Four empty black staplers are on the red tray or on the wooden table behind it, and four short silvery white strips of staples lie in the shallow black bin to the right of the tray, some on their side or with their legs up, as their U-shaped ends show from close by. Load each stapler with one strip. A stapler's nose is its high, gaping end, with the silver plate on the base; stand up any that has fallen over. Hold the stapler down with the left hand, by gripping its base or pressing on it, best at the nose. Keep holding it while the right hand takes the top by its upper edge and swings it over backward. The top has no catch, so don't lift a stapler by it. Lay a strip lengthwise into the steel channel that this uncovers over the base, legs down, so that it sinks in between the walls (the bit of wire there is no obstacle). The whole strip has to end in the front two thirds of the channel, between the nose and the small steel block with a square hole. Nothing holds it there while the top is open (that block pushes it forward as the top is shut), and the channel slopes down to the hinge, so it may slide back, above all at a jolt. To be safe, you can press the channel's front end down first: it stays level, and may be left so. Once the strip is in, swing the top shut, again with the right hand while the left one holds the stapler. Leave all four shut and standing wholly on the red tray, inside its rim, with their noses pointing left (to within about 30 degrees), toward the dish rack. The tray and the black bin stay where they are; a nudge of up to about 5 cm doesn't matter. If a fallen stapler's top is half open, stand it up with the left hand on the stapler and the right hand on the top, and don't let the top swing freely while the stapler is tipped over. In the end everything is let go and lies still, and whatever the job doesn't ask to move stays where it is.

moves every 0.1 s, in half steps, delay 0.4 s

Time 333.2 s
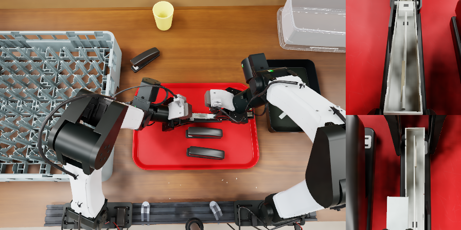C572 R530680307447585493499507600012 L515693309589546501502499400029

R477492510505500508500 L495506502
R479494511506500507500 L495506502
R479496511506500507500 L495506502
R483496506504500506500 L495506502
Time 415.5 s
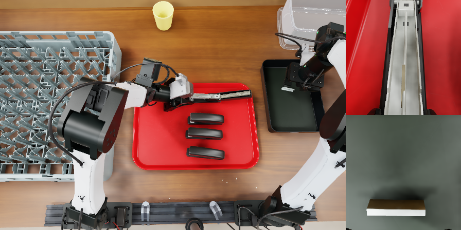C572 R601687336500600502597500476056 L515693327588548504505500400029

R493530491492500503500 L504502489
R493532489492500503500 L504502489
R493536489492500503500 L504502489
R493534489492500503500 L504502489
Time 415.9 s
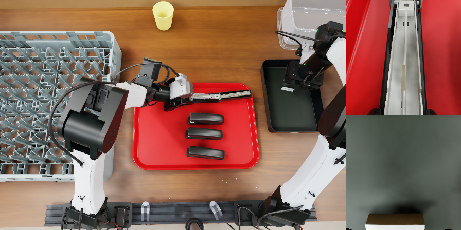C572 R601688337500600502597501475056 L515693327588548504505500400029

R493532485490500503500 L504502489
R493528485492500503500 L504502489
R493526485492500503500 L504502489
R493526485492500503500 L504502489
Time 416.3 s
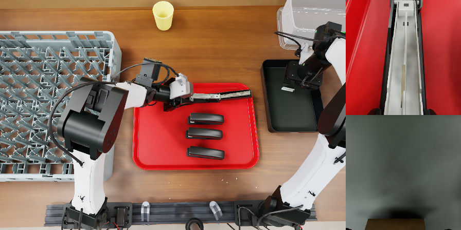C572 R601690338500600502597501475056 L515693327588548504505500400029

R491528484490500503500 L504502489
R491526484492500503500 L504502489
R493520485492500503500 L504502489
R497510490 L504502489
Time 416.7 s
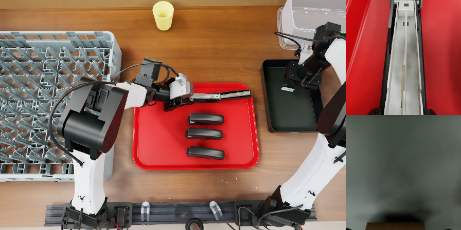C572 R601690338500600502597501475056 L515693327588548504505500400029

R499504497 L504502489
R499500497 L504502489
L504502489
L504502489
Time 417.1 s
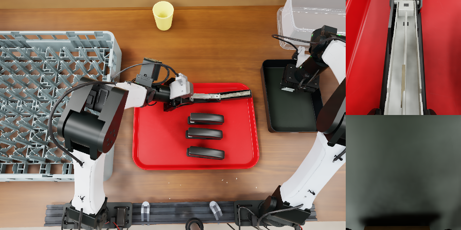C572 R600693336499600498597501474056 L515693327588548504505500400029

R500502500 L504502489
R500506500 L504502489
R500508500 L504502489
R499510497 L504502489
R501508498 L504502489
R501506498 L504502489
R501504498500500500479 L504502489
R500504500500500500479 L504502489
R500504500500500500490 L504502489
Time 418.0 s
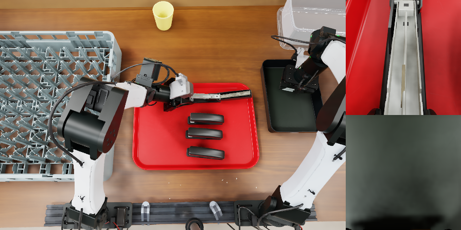C572 R600694336499600497597501474056 L515693327588548504505500400029

L504502489
L504502489
L504502489
R500492500508498497506 L504502489
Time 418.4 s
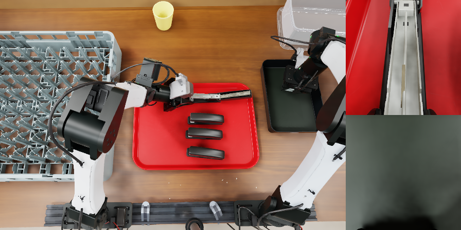C572 R600694336499600497597501474039 L515693327588548504505500400029

R500482500517498496500 L504502489
R500482500526498493500 L504502489
R500480500535498492500 L504502489
R501478498538498491500 L504502489
R500478496537498493500 L504502489
R498476495537496493500 L504502489
